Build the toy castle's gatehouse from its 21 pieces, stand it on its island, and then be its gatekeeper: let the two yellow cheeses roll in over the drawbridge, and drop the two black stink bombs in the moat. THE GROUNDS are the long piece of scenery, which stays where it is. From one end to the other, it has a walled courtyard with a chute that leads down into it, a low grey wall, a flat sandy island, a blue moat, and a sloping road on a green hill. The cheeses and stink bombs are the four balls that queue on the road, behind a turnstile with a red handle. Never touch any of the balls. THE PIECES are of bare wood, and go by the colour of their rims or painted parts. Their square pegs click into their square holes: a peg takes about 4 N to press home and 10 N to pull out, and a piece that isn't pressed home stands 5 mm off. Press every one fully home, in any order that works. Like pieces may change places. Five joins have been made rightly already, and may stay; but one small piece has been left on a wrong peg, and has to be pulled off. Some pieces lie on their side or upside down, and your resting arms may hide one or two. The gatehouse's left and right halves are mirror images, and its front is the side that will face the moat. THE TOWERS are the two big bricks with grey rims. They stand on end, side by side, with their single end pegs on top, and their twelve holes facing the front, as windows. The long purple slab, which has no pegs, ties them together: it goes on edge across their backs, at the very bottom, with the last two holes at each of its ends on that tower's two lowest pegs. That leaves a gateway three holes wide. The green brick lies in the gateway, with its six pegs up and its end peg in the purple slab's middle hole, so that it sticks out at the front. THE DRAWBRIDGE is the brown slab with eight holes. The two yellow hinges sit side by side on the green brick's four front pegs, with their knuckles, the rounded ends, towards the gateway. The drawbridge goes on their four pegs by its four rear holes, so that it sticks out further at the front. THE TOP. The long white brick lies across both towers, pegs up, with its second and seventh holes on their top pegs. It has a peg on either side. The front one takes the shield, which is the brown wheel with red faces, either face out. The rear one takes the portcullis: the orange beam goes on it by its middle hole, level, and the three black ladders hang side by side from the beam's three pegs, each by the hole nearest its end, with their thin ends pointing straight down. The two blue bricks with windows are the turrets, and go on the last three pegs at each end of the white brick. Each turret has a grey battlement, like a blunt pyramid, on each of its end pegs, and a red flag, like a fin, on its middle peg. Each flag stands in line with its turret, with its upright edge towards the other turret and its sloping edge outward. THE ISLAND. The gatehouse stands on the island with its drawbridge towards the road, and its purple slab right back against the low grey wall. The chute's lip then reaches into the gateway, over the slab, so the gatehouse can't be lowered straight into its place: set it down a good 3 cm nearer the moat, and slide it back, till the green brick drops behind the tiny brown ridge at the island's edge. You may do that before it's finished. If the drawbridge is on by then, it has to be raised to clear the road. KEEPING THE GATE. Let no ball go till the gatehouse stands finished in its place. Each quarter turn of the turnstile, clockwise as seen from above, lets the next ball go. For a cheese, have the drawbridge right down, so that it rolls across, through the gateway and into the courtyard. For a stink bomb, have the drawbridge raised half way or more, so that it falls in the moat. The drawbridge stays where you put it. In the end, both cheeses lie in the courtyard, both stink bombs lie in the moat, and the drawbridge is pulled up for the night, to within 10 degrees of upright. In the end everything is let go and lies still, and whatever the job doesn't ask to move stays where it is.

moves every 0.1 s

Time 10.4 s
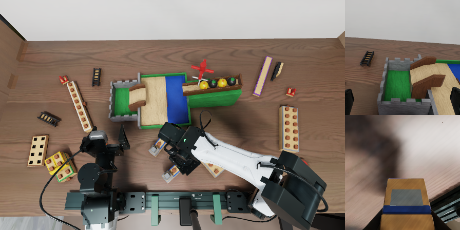C570 R504688273484596476565492425031 L442657304495514599600495506091

R529474520500497507490
R528477524502495507490
R528478527503493507490
R518482519503493507490
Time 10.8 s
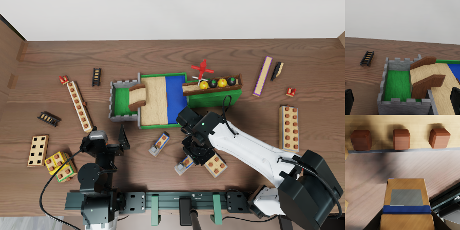C570 R515684280483595474565491424031 L442657304495514599600495506091

R516482522505493508490
R519480526507493508490
R526478531508493508490
R516479525508493507490
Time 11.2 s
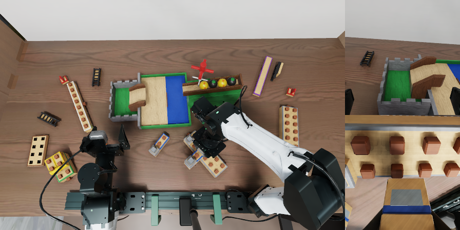C570 R524682285481595474567493426031 L442657304495514599600495506091

R517479527509492506490
R522479530510492506490
R530480535510492505490
R520482527510492505490
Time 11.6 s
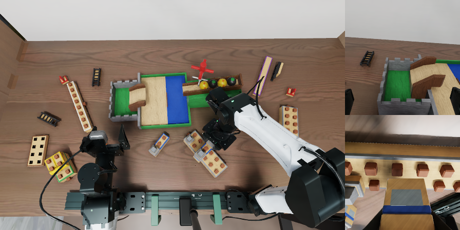C570 R532680292479595476569497428031 L442657304495514599600495506091

R522483526510491504490
R528484526509491503490
R536483530510491502490
R526486525509491502490
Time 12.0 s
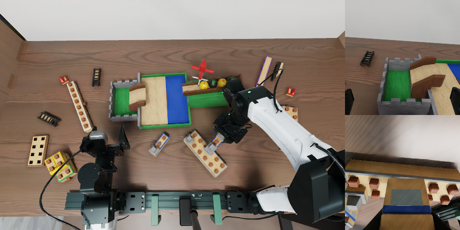C570 R541677297478595479572501431031 L442657304495514599600495506091

R527489522509490501490
R532489522508490501490
R541489524508491500490
R530490520507491500490
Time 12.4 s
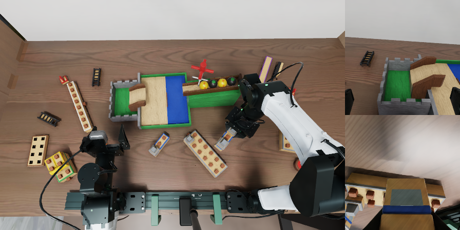C570 R551676302478596481575504434031 L442657304495514599600495506091

R531491517507490499490
R535491517506490499490
R544491519507490499490
R533491516506491499490
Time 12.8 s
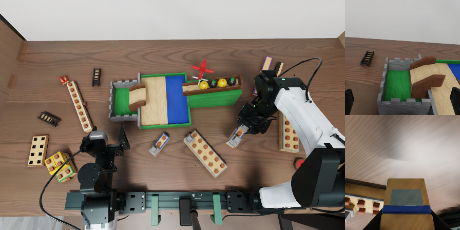C570 R562676305479596482578506438031 L442657304495514599600495506091

R533492513506489499490
R538492511506489499490
R546492512506489498490
R535492510505490498490
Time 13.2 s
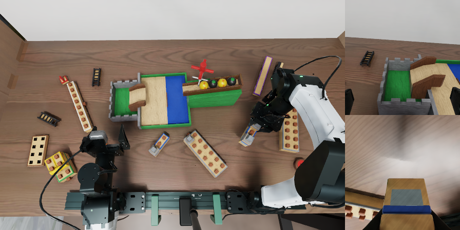C570 R573676306481597483582507443031 L442657304495514599600495506091

R534493509505489498490
R539493507505489498490
R548493506505489498490
R536493506504490498490
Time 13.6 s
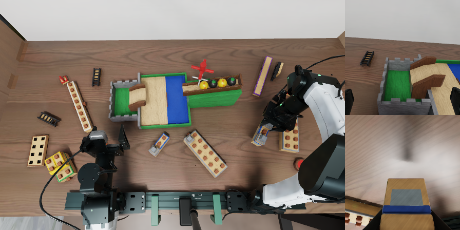C570 R584676307482597483585507448031 L442657304495514599600495506091

R536494504504489498490
R540495502503488498490
R548496500503488498490
R537495501503490497490
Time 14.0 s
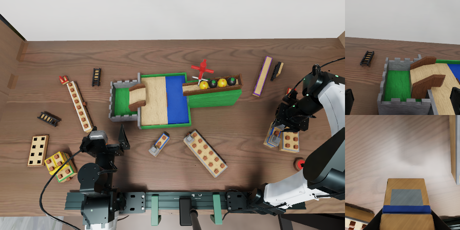C570 R595677306483597483589507455031 L442657304495514599600495506091

R536495499503488497490
R540496498503488498490
R548498496502487498490
R537497497502489498490
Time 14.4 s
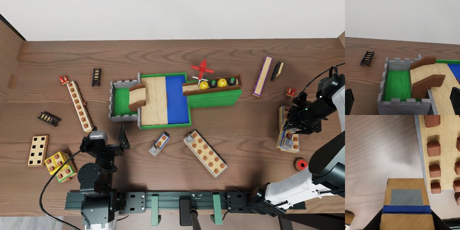C570 R606679304485597482592507461031 L442657304495514599600495506091

R536498496501487497490
R540499495502487497490
R548502492501486497490
R538500495501489497490
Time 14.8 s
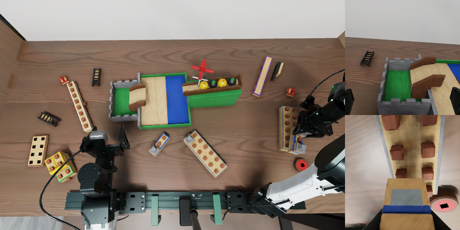C570 R616681300486597479595507470031 L442657304495514599600495506091

R538502497501487497490
R541504497501485496490
R548508495501484496490
R538504495501487496490
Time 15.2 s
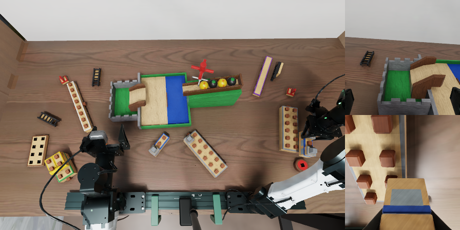C570 R626685298490597477598506480031 L442657304495514599600495506091

R536507499500486496490
R535509503500485496490
R536512504500485496490
R530507501499488496490
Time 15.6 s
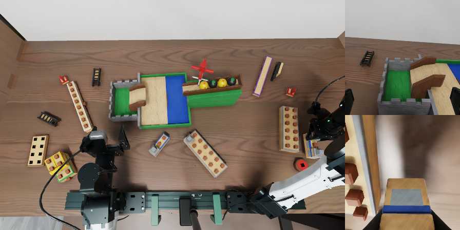C570 R634691298494596474600504492031 L442657304495514599600495506091

R524505503500490496490
R521505506501492495490
R518506506501493496490
R516505505500494496490
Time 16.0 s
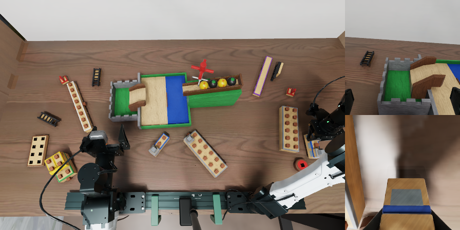C570 R637695299497596474600503499031 L442657304495514599600495506091

R514504504500495497490
R513500503501496497490
R511500503501497497490
R510501503501498497490
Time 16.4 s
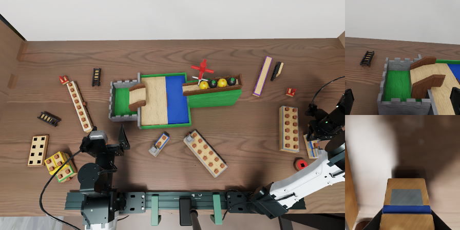C570 R638697299499596474600502501031 L442657304495514599600495506091

R509504502
R508505500
R506503499
R505500498
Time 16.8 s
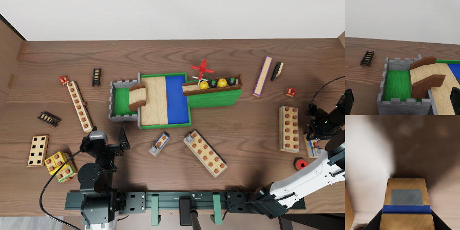C570 R639698300500597474600501501031 L442657304495514599600495506091

R505500497
R505500497
R505500497
R505500498
R505500498
R505500497
R505500497
R505500498
R505500498
R505500498
R505500497
R505500497
R504500498
R504500498
R504500498
R504500498
R504500499
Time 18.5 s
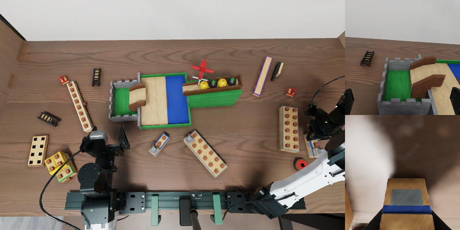C570 R639698300500597474600501502031 L442657304495514599600495506091

R504500499
R503500499
R503500499
R502498499
R500497500500501500490
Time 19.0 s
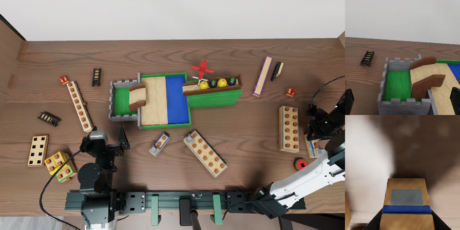C570 R640698300501597474600500503031 L442657304495514599600495506091

R499497500500501501527
R499497501501501501527
R500498501501501500517
R500497501
